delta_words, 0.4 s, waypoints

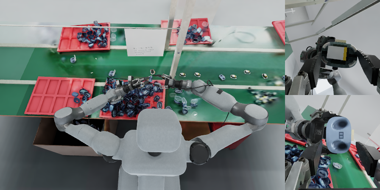R 69 913 603, -97 1 24, 21 -48 85, 54. L 42 908 602, 90 -41 16, -38 -90 -20, 53. Camera 1247, 0 88 47, 100 0 0

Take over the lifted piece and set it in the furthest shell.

R left 4 down 2 away 1 tipaway 0 close 1 L right 0 close 14
